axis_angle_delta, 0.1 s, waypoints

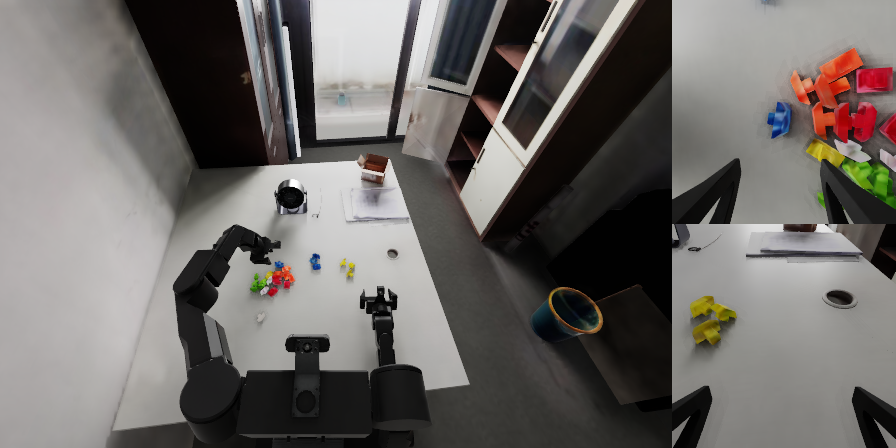R 437 -235 61, 93 0 -36, 1 -100 2, 99. L 585 220 96, 12 -35 -93, -99 0 -13, 57. Camera -98 -53 1158, 63 -1 -77, -1 -100 1

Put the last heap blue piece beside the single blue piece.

left position: 0.6 -0.1 -0.9; rotation: 0.66 -0.74 -0.11 0.7; gripper: 5.8
